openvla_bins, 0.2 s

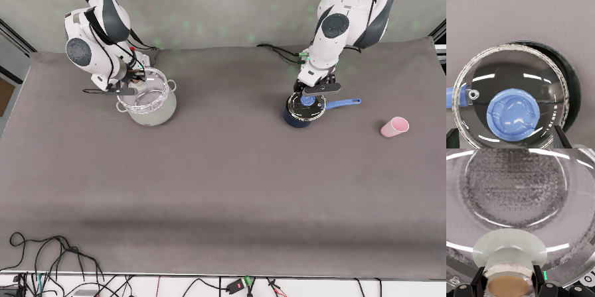R -384 -313 897, 5 -13 99, -100 1 5, 49. L 385 -241 876, 21 29 93, -98 5 21, 89. Camera 935, -4 -34 -94

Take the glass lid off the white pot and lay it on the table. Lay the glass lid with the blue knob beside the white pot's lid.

127 129 128 128 127 128 25 127 128 128 129 131 127 255
